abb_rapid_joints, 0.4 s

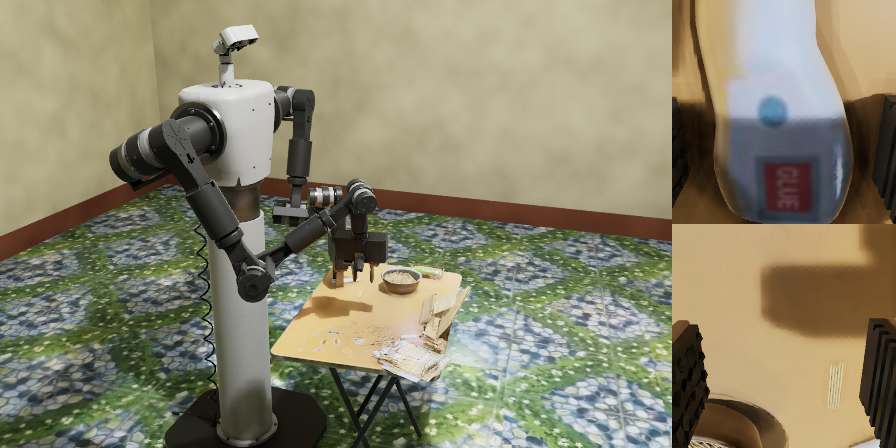R joints -63 97 65 -97 18 117 120, 442 -70 120, 1 20 -98, -100 -7 -3, 43. L joints -89 -104 153 -108 8 119 -90, 306 99 14, 0 -1 -100, 50 -87 1, 49. Camera 938 -1681 895, -32 88 -34, 94 34 0
T_ROB_R: MoveAbsJ [-62.9,96.8,65.1,-96.5,17.6,116.9,119.9], vmax, fine, tool0;
T_ROB_R: g_MoveTo 42.6;
T_ROB_L: MoveAbsJ [-88.8,-103.5,153.2,-108.0,7.9,119.0,-90.3], vmax, fine, tool0;
T_ROB_L: g_MoveTo 49.3;

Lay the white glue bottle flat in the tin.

T_ROB_R: MoveAbsJ [-66.2,103.8,62.4,-97.4,12.8,114.5,136.1], vmax, fine, tool0;
T_ROB_R: g_MoveTo 43.7;
T_ROB_L: g_MoveTo 43.6;
